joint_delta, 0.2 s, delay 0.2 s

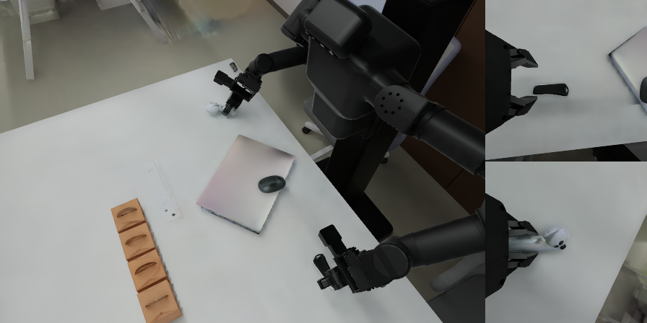R joints 42 -15 -24 -129 -73 42 -55, 210 -419 21, 35 -34 -87, -71 -71 -1, 35. L joints -38 100 -74 -116 11 9 -47, 258 423 92, 0 -21 -98, -100 1 0, 65. Camera 634 575 1100, -27 -53 -81, -89 45 0

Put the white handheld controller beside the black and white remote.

R530463453426387506416465 L500500500500500500500502
